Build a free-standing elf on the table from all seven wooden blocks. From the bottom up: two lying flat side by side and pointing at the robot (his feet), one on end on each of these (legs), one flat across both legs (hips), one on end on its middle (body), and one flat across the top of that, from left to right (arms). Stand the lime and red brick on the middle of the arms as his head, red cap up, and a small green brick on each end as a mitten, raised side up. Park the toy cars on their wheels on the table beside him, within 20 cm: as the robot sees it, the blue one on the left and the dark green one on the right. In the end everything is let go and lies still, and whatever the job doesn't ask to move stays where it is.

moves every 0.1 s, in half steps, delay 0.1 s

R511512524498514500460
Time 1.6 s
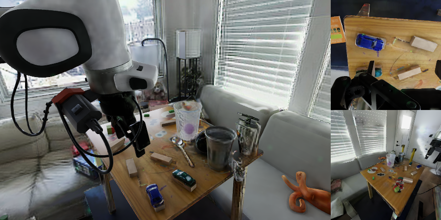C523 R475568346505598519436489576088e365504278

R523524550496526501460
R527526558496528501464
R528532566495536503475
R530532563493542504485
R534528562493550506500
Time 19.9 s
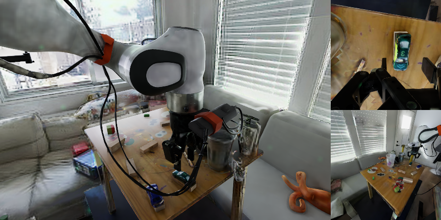C523 R509589355500600500429500430056e404491306

R498542498
R498544498
R500538500
R500530500
R500518502
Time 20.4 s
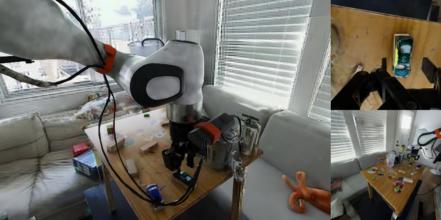C523 R509596354500600500429500430056e405491306

R500516502
R500516502
R500518502
R500520502
R500514502
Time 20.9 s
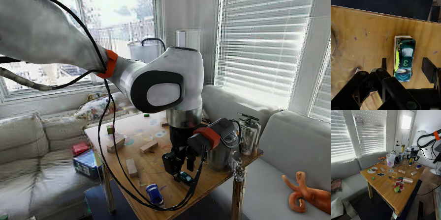C523 R509599354501600500429500430056e406491307

R500508502
R500504502
hold
hold
R500502502500502502460
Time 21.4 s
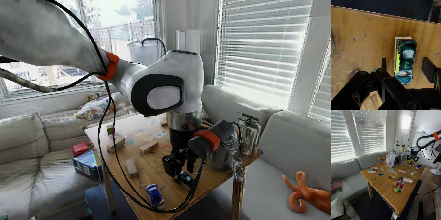C523 R509600354500600500428500430056e407492308

R500502502500502502460
R500500502500502502460
R500500502500502502460
R501498504502500500469
R500498502500500500471
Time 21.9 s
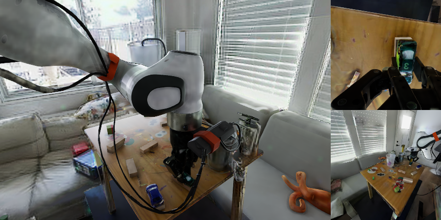C523 R509600354500600500428500430029e407492308

R500498502500500500471
R500498502500500500471
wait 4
R500474502
R498448502
R495442507500516500490
R486442509500532502490
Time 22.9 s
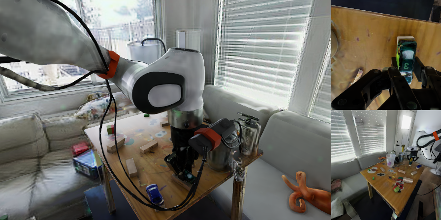C523 R510598355501600500428501431029e407492308

R477454515498546502490
R469466519498552502490
R468476523498556502490
R466482524498556502490
R468486523499556504490
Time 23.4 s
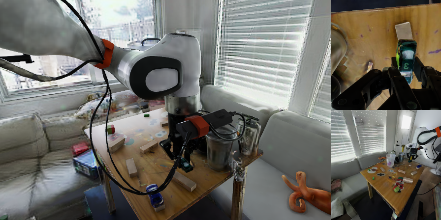C523 R508592360501600501412502452028e405491307

R468488521497558505490
R468490521497558503490
R470490521497558503490
R470492521498558502490
R469494519498558502490
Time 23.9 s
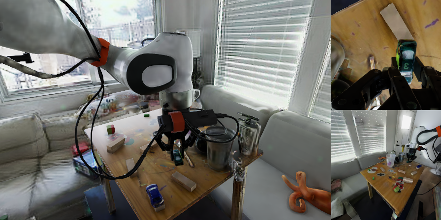C523 R504591367501600501401501484028e404491308

R471494516498558502490
R471496516496558501490
R471498516496558501490
R471500516496558501490
R471504516496558501490
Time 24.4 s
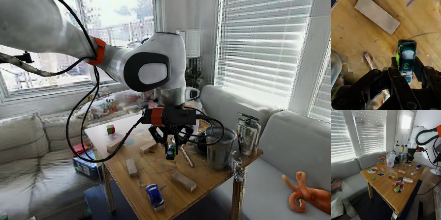C523 R501591373501600501402500518028e403491309

R472506514498558502490
R474510514498558502490
R474514514496558501490
R476520513496558501490
R479524515496558501490
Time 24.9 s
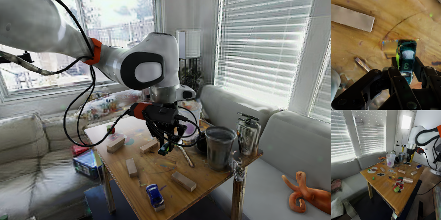C523 R496591379500600501413499550028e403491310

R484536510498542500490
R491544504498528498490
R494548499498516498490
R495544495498510498490
R495538495498506498490
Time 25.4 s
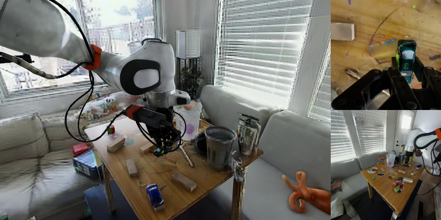C523 R494597382499600501425499566028e404491312

R496528493
R498524492
R498522490
R498524490
R498526490
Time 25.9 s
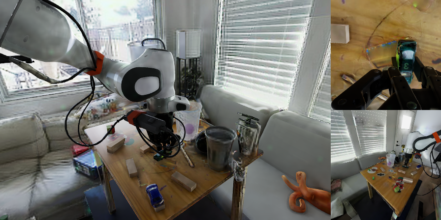C523 R493601383499600500425499566028e406492313

R498522490
R498516490
R498510490
R498506490
R498504490
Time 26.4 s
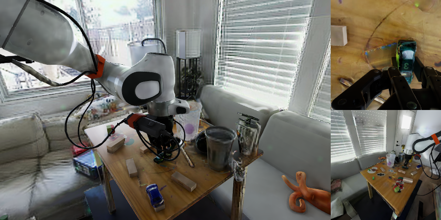C523 R493604383499600500426499567028e406492314

R498502490
R498500492
R498498492
R499498494
R499498494
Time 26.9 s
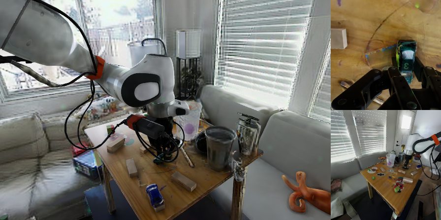C523 R493604382499600500427499568028e406492314

R499498496
hold
hold
hold
hold
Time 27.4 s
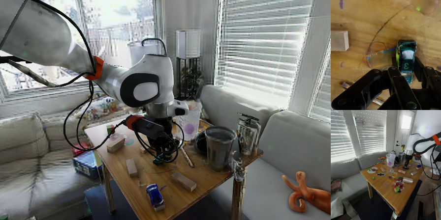C523 R493604381500600500426500568028e406492314

hold
R500498502500500500530
R500498502500500500530
R500500502500500500529
R500500502500500500521
R500500502500500500511
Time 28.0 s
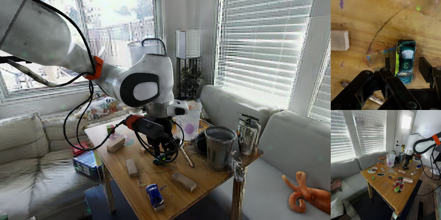C523 R493604381500600500426500568052e405492314

hold
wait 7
R502476500
R502450498
R499432484500484500500
R493420467498468502500
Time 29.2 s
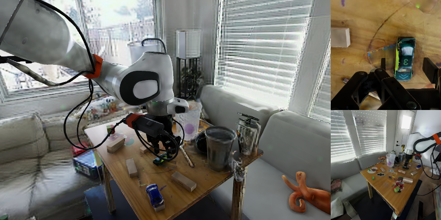C523 R494601382501600500426501567058e404491313

R488428443498454502500
R486440425499446504500
R485456413499444504500
R480468408499442504500
R476478405499440504500
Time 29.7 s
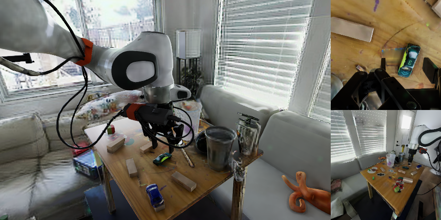C523 R494590373502600500411502546058e397491306

R474480405499440504500
R472482406501440504500
R472482408501440504500
R470486408501440504500
R471488410501440504500
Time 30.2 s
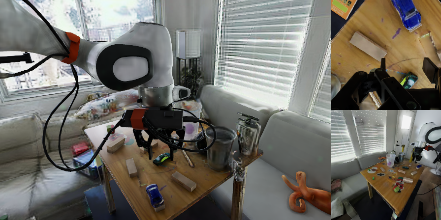C523 R493586356502600499401502513058e390492299

R472494436501456504500
R474502444501458504500
R475508450501460506500
R477512452501460506500
R480510463503470505500
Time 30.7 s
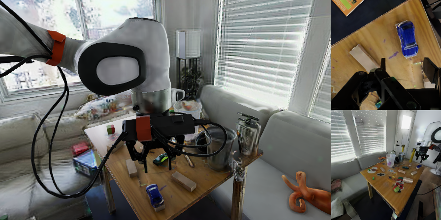C523 R491585344502600499401502487058e385494292

R483516477503474503500
R483520489503476503500
R485524495503476503500
R489526498503478503500
R493524497504480501500
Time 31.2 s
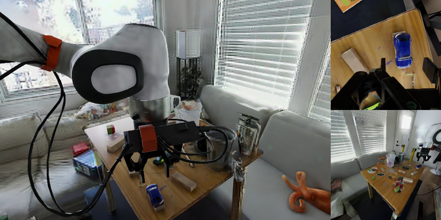C523 R489588340500600498403500474058e383494290

R498524498504480501500
R498524498504480501500
R498520498504484501500
R500516500504488499500
R500510502504492499500
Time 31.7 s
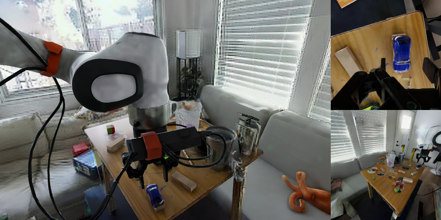C523 R489591340500600499406500467058e384495289

R500508502504492499500
R500506502504494501500
R498504502504494501500
R498504502
hold
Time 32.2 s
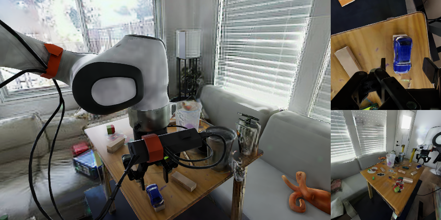C523 R489592340500600499407500464058e384495289

hold
hold
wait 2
R498512502
R497522503
R497530503500498500500
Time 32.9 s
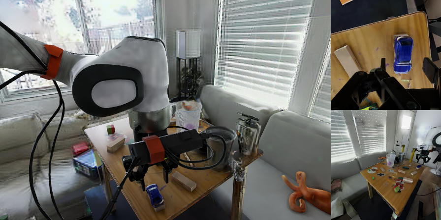C523 R489593340500600500407500463058e384495289

R497532503
R498528502
R502524500
R504524499
R506524499
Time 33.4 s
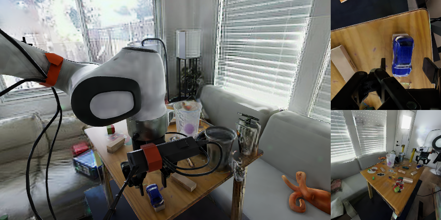C523 R488597340501600501407501462058e385495289

R506524499
R506518499
R507512496
R507508496
R507506496
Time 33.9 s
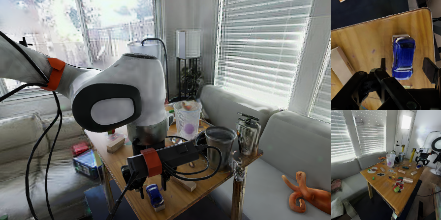C523 R487600341501600501407501462058e385494289

R508506498
R508506498
R508504498
R505502497
R505500497
R505496497
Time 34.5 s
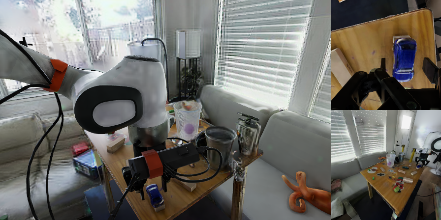C523 R488601340500600501407500462058e386494290

R506496499
R504496499
hold
hold
hold
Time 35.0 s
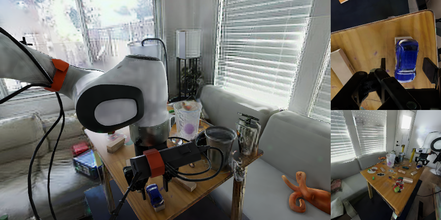C523 R489600340501600500407501462058e387494290

hold
R498500498500500502460
R498500498500500502460
R498500498500500502460
R498498498500500502460
R498498500500500502466
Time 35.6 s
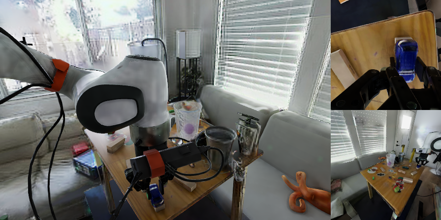C523 R489600340501600500407501462032e387494290

R498498500500500502469
R498498500500500502469
R498498500500500500469
hold
hold
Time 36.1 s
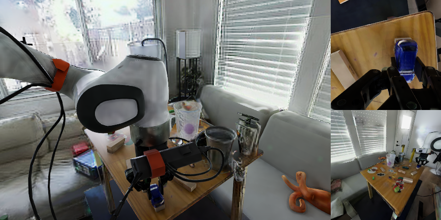C523 R489600340500600500407500462031e387494290

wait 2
R497474503
R495450505
R487440534500512500490
R478440560502522500490
R468450580502532500490
R462466592500536500490
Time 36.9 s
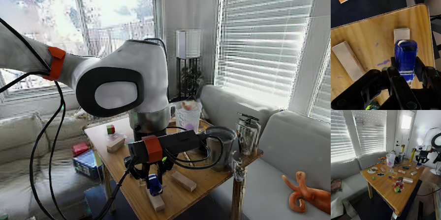C523 R488593344500600500406500466031e386494290

R463480594500540500490
R463488594500540500490
R476496569500532500490
R478500568498532500490
R479502574498534500490
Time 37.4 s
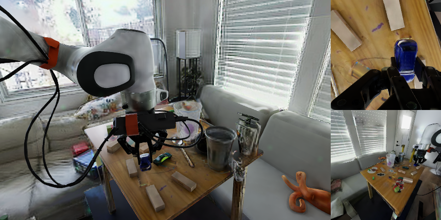C523 R481589360500600501401500485031e385494292

R476504587500538500490
R481504572500530500490
R481506576500532500490
R482506579500534500490
R478506591500538500490
